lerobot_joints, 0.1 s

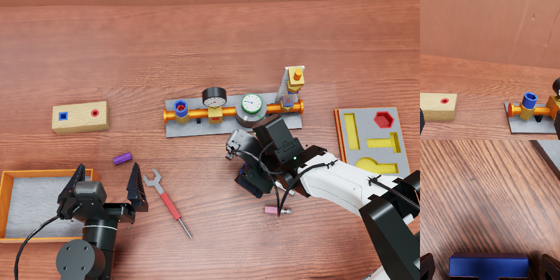R joints 32 101 46 -10 -11 -25, 294 -40 17, 26 37 -89, 84 -54 2, 79. L joints -2 0 1 -4 1 -6, 242 237 195, 100 -6 -6, -5 -99 11, 100. Camera 37 41 896, 35 1 -94, -3 -100 -2
{"right_j1.pos": 31.8, "right_j2.pos": 101.4, "right_j3.pos": 46.0, "right_j4.pos": -10.1, "right_j5.pos": -10.8, "right_j6.pos": -24.9, "right_grip.pos": 78, "left_j1.pos": -2.0, "left_j2.pos": 0.4, "left_j3.pos": 1.1, "left_j4.pos": -4.1, "left_j5.pos": 1.3, "left_j6.pos": -5.7, "left_grip.pos": 100}

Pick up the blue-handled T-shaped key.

{"right_j1.pos": 32.0, "right_j2.pos": 102.6, "right_j3.pos": 46.1, "right_j4.pos": -9.0, "right_j5.pos": -10.4, "right_j6.pos": -24.1, "right_grip.pos": 77, "left_j1.pos": -2.0, "left_j2.pos": 0.4, "left_j3.pos": 1.1, "left_j4.pos": -4.1, "left_j5.pos": 1.3, "left_j6.pos": -5.7, "left_grip.pos": 100}
